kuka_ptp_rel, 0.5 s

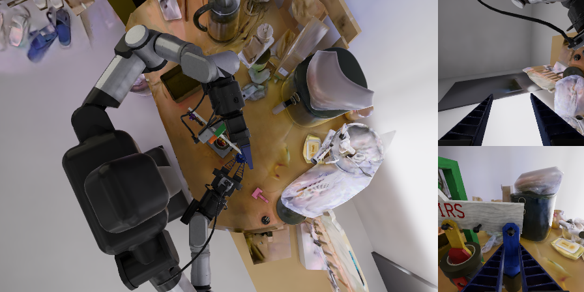R joints -7 -59 52 -134 66 34 10, 371 -79 240, 85 52 -3, 52 -85 -1, 24. L joints -79 52 -34 -95 -49 -57 42, 360 -94 519, -16 -95 -27, 5 27 -96, 64. Camera 281 -58 1347, 3 5 -100, 90 -44 1

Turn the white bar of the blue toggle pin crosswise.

R: PTP_REL {A1 1.58, A2 2.75, A3 1.14, A4 2.96, A5 5.45, A6 -0.79, A7 2.48}
R: GRIP(0.0)
L: GRIP(64.1)
